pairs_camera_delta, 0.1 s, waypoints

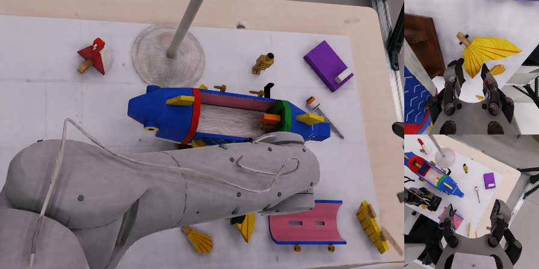R 335 -34 749, -57 -40 72, 80 -48 37, 89. L 35 116 856, -28 25 93, 10 97 -23, 36. Camera 852, 27 -27 -92

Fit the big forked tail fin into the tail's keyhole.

R: position x=-1 y=+0 z=+0 rotation rx=+0.0 ry=-0.1 rz=-0.3 grip=+1 | L: position x=+2 y=+5 z=+0 rotation rx=-0.8 ry=+0.4 rz=-1.3 grip=-36
